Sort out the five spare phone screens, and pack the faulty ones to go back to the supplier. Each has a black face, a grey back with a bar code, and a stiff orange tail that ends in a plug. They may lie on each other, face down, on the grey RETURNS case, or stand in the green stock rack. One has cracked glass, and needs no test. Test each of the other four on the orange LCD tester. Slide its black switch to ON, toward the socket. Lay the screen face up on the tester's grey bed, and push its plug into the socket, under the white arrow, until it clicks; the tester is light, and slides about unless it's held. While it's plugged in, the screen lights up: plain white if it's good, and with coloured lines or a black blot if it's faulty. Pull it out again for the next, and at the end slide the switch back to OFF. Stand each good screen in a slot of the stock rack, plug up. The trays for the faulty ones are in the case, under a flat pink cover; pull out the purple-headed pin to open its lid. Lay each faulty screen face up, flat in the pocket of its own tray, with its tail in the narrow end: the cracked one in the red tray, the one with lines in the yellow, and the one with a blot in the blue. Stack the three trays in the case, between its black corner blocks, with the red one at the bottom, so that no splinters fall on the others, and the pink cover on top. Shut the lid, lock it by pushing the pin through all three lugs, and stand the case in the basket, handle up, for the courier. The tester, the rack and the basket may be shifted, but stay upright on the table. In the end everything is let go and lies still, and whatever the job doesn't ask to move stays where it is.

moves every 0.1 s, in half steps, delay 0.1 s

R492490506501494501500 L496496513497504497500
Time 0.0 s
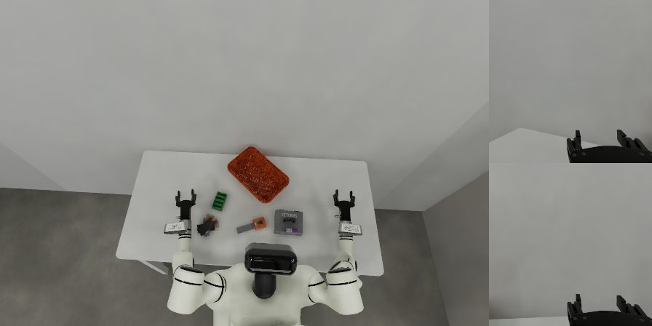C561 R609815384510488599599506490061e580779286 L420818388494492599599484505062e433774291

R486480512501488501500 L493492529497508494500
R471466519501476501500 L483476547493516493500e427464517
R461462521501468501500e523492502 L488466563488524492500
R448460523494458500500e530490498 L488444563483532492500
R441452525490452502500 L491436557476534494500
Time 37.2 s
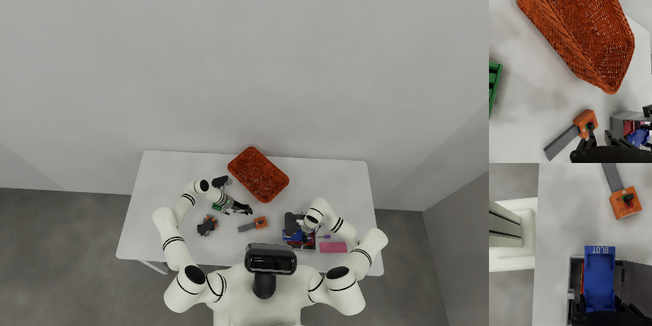C561 R554832336500600500504500600049e597756308 L496826362563578494577437492020e424744323

R370496508501470501490
R367498508501468501490 L504498498
R373500505501470501490e390506539
R398526501500476503490e411514516
R423552497499484501490
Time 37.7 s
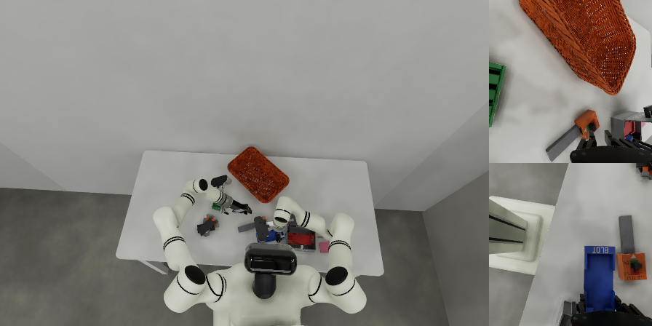C561 R524833337500600501479499598049e574759320 L496826363563578493577437492020e425744323

R456564497499494499490
R467562500
R483546501
R490532499e494498503
R494522500e499492507
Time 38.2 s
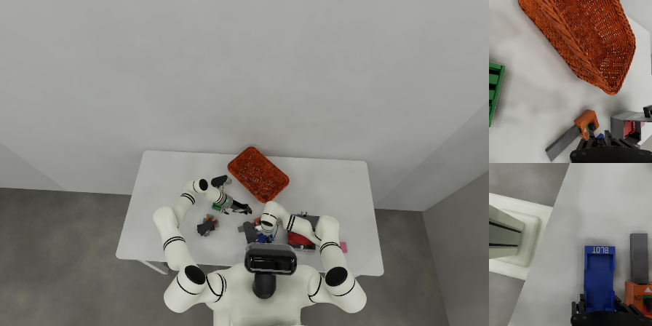C561 R515846337500600500474500597049e564762319 L496826363563578493577437492020e425744323

R497516506
R499508504
hold
hold
hold
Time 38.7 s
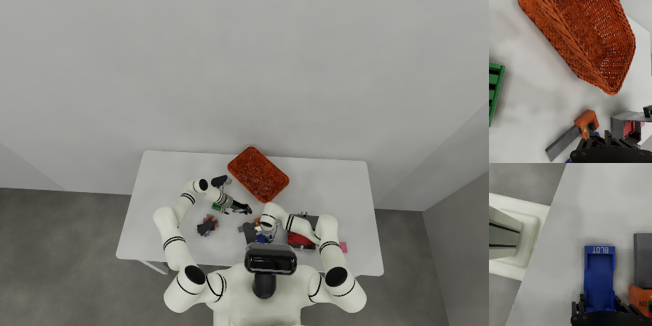C561 R515849338500600500475500597049e564762319 L496826363563578493577437492020e425744323

R500500500501500501514
R500500500501500501510
R501502501500500500507
R501500501
hold
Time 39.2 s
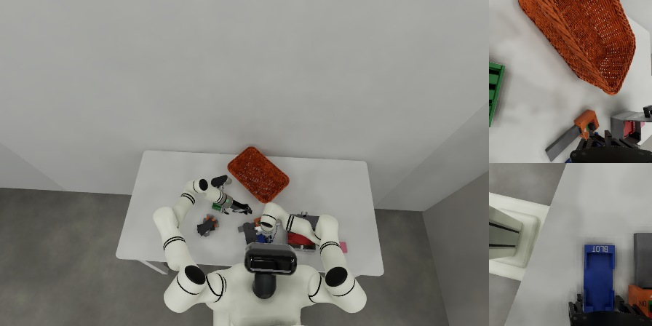C561 R515850338500600501474499597058e564762319 L496826363563578493577437492020e425744323

hold
hold
R499500501
R499490501
R497478503
R497460506e504470523
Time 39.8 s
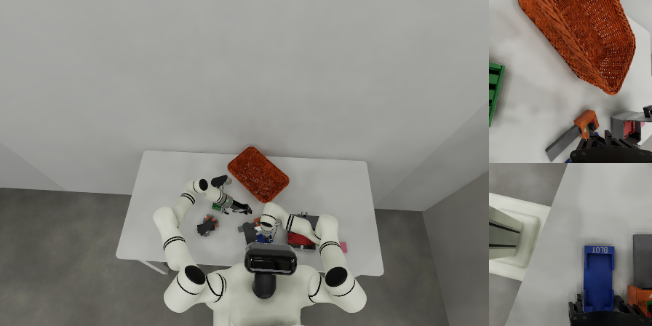C561 R515848338499600500474499597058e564761320 L496826363563578493577437492020e425744323

R499450507e505464527
R509428508501500499500
R516410504501504499500
R555432499501510499500
R592462495501516499500
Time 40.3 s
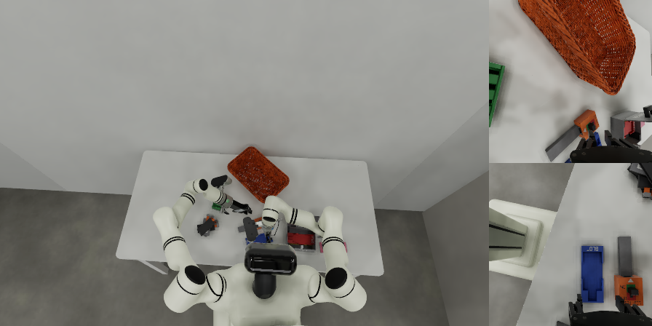C561 R516832338499600500477500597058e569754324 L496826363563578493577437492020e425744323

R626488491500524497500
R634498494500528500500
R641502492499530499500
R641502492500528497500
R621502490500524497500
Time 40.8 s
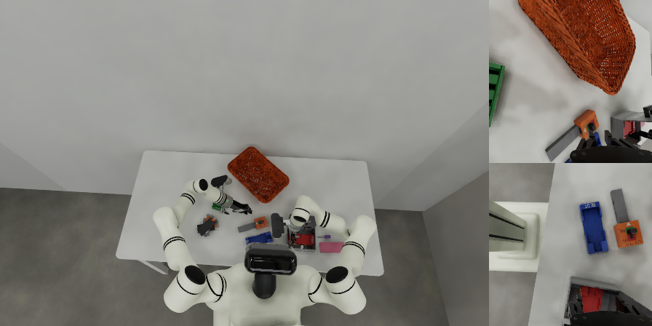C561 R546828336499600501497499600058e593752315 L496826363563578493577437492020e425744323

R606504489499522499500e568498430
R565526492500514500500e536514443
R538550489499508499500
R510548495
R501538501
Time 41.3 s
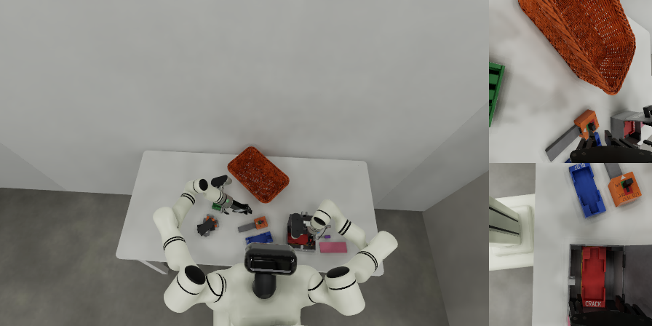C561 R564834335500600501509499600058e605753303 L496826363563578493577437492020e425744323

R497520503
R497508500
hold
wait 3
R500514497
R501526496
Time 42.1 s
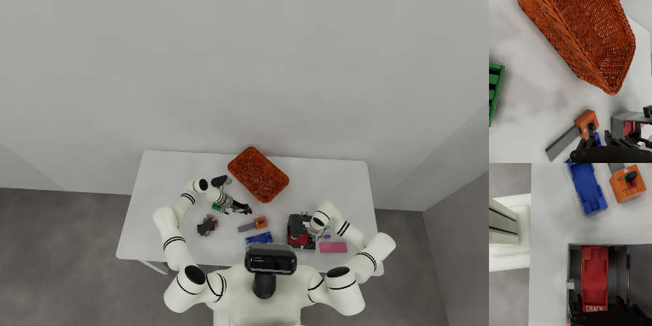C561 R564838335500600501509499600058e604755301 L496826363563578493577437492020e425744323

R500528494
R499524499
R499520501
R499516501
R499514501
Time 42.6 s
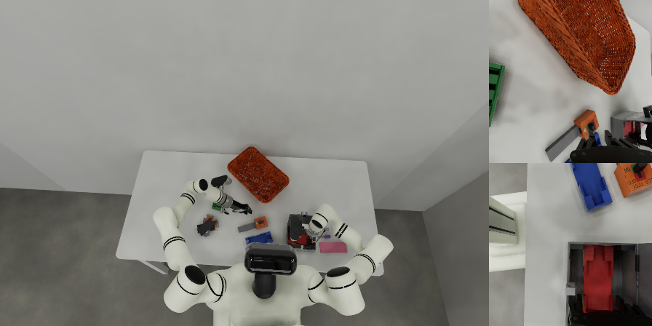C561 R564844335500600501509499600058e603757300 L496826363563578493577437492020e425744323

R500512500
R500508500
hold
R499500499500500500482
R500500500500500500482
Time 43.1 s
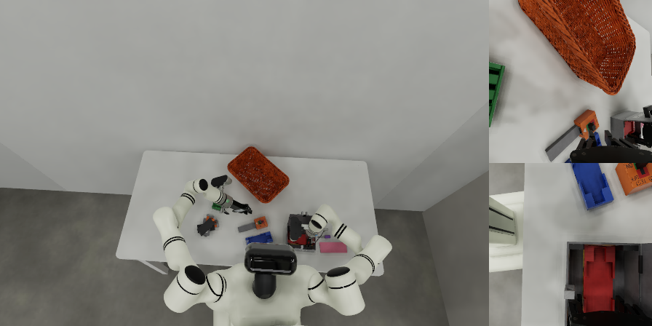C561 R564846335500600501509499600055e603758300 L496826363563578493577437492020e425744323

R500500500500500500488
R500500500500500500491
R500500500500500500491
R500500500500500500491
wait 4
R500486500
R500474503
R502464507
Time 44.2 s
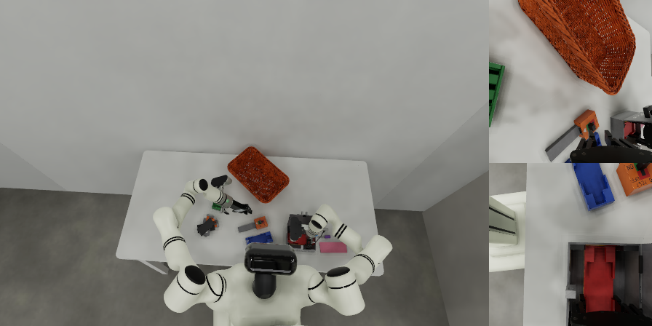C561 R564845335500600500509500600049e603758300 L496826363563578493577437492020e425744323

R502464507
R502460507
R503456508
R512426511
R519396509
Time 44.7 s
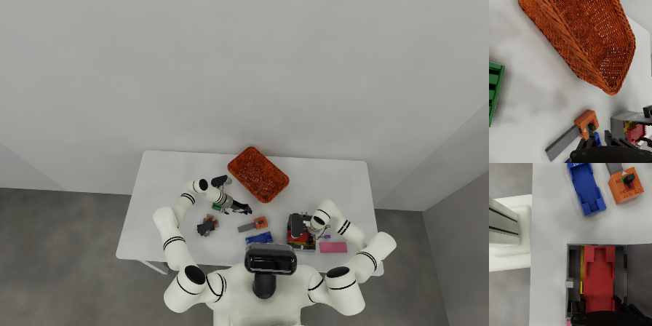C561 R564834335500600500509500600049e605753303 L496826363563578493577437492020e425744323

R524376512
R526370510
R506396503503522497490e502454527
R486426492503542497490e490470529
R454464482500562500490
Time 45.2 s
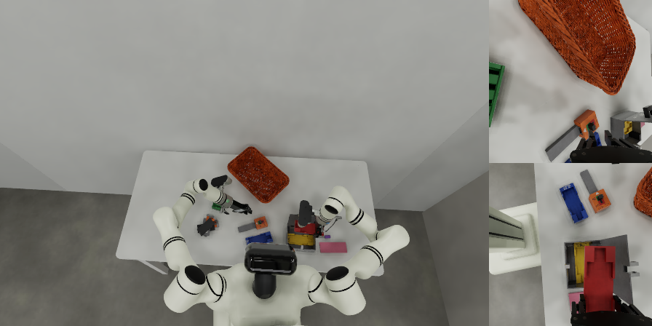C561 R567807336500600500522500597049e608740309 L496826363563578493577437492020e425744323

R439486484500580500490
R427498481500582500490
R426498480500584500490e452496546
R424498482501584501490e451488544
R426496486503582500490
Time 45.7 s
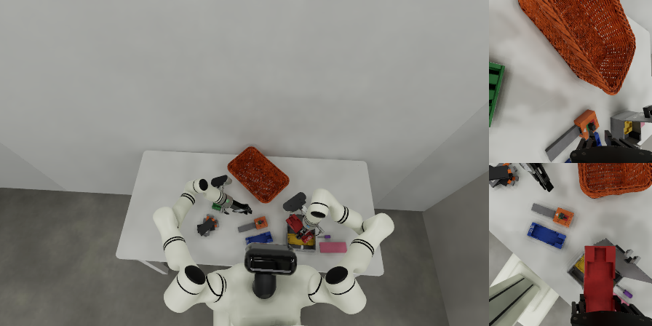C561 R552804331501600499586500552049e598741318 L496826363563578493577437492020e425744323

R426498483503582500490
R424498482501584501490
R424498479501584501490e436486536
R427498479500584500490e436476533
R426494483501582501490
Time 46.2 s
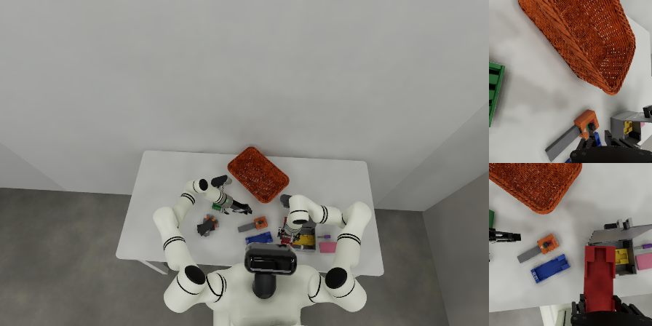C561 R534804326501600499595499470049e582741327 L496826363563578493577437492020e425744323

R426498480501584501490
R428500477500584500490
R430500476500584500490e427486514
R441520478500570500490e447494508
R451538482501554501490
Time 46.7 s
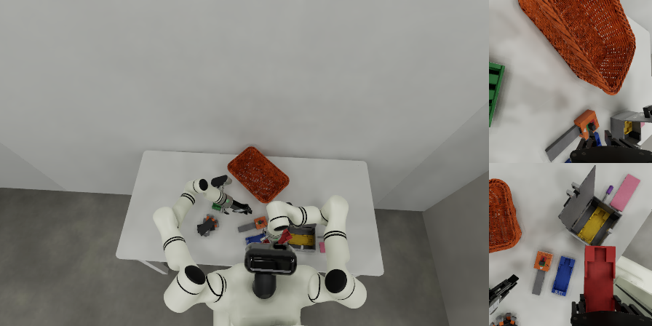C561 R517805321501600499543499410049e566741331 L496826363563578493577437492020e425744323

R473582488500528500490
R487618493499506501490
R497630494
R496628493
R494606495
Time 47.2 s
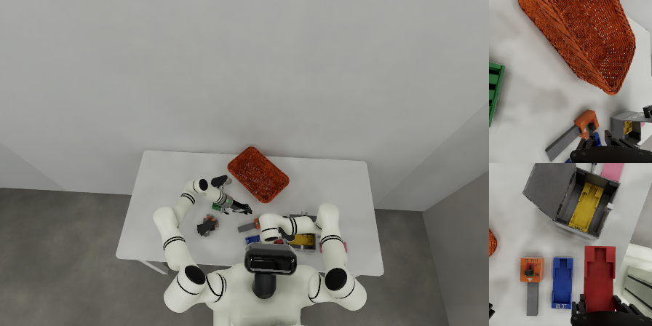C561 R513830320501600500527500404049e564752326 L496826363563578493577437492020e425744323

R494586497
R494560500
R494538500
R493526502
R494522500
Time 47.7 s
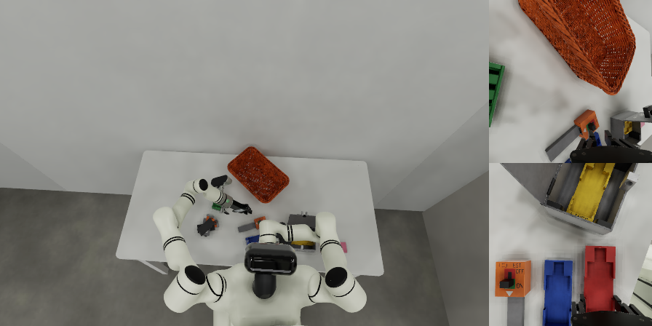C561 R512848320500600499526499403049e564760321 L496826363563578493577437492020e425744323

R497512500
hold
hold
hold
R499500501500500500514
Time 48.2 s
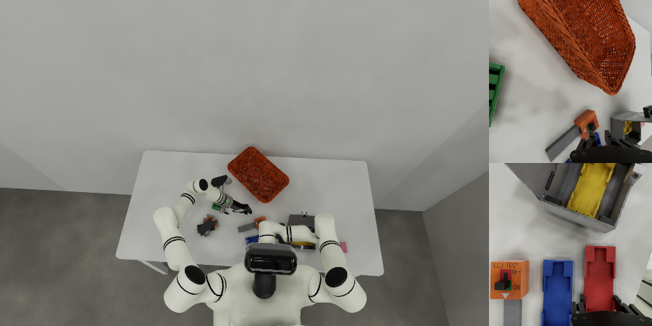C561 R512850320500600499526499403049e564760320 L496826363563578493577437492020e425744323

R499500501500500500510
R499498499500500500507
hold
hold
hold
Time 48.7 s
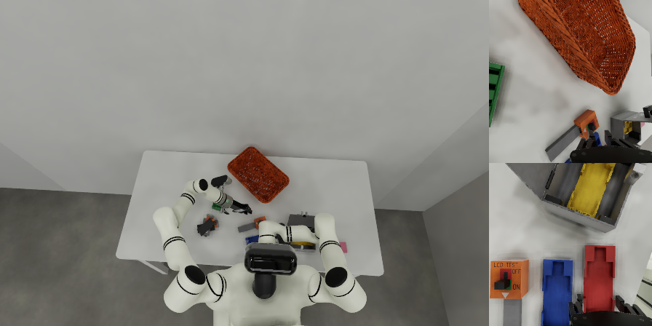C561 R511850320500600499526499403058e564760321 L496826363563578493577437492020e425744323

R499500501
hold
R499488501
R497476503
R500462506
R504452504e501468523
R533460514501508496500e522468520
